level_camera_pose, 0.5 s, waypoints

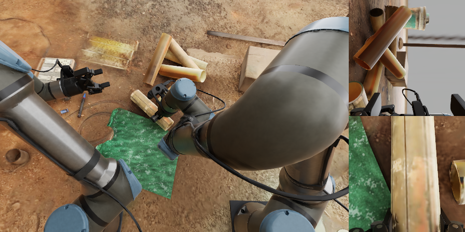R -88 792 363, -37 92 13, 69 18 71, 55. L -303 653 485, 95 0 32, 0 -100 0, 87. Camera 825, -1 91 42, 100 2 0
R478698341463592513569518571055 L424663371595500532500400500087

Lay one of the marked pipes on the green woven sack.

R477685335463592512565517574016
